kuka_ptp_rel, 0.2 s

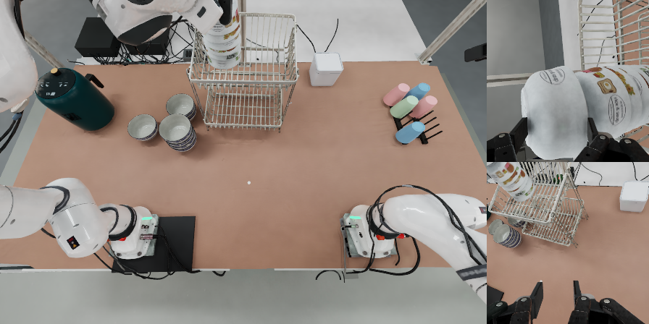R joints 0 -56 -1 -113 25 82 -6, 247 -405 681, 37 41 -83, 32 -90 -30, 40. L joints -53 -5 9 -102 49 143 31, 579 108 617, 85 -16 -50, -49 10 -87, 73. Camera -55 18 936, 36 1 -93, -1 -100 -2

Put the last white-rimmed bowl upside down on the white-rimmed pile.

R: GRIP(40.1)
L: PTP_REL {A1 0.34, A2 -0.14, A3 -0.03, A4 -1.01, A5 2.34, A6 1.43, A7 -2.03}
L: GRIP(32.9)
